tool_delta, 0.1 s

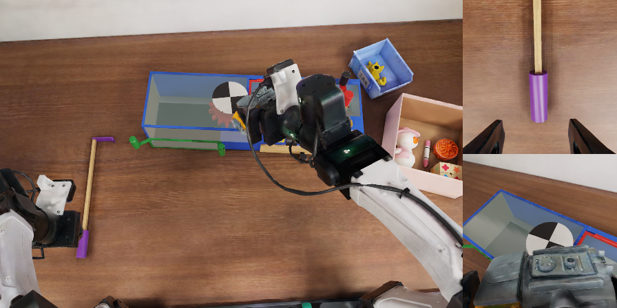R 47 644 363, -54 51 67, 83 18 53, 88. L -350 796 145, 0 99 10, 100 -1 2, 45. Camera 885, -1 93 37, 100 1 0

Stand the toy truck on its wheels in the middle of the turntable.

R511509531502515502489 L500500500500500500501
